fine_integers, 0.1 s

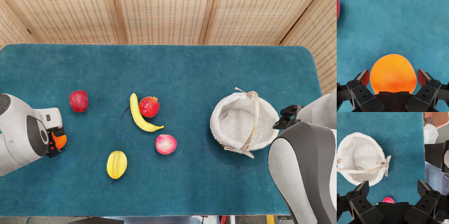R 334 -248 333, 2 2 -100, -100 1 -2, 85. L 338 426 38, 0 0 -100, -89 -45 0, 85. Camera 175 11 884, 36 2 -93, 12 -99 2
33367,-24842,33341,-21897,22170,-12,8497,33753,42589,3758,26708,-16453,19,8489

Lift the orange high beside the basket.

33367,-24842,33341,-21897,22170,-12,8497,33787,42604,3784,26704,-16452,20,4500
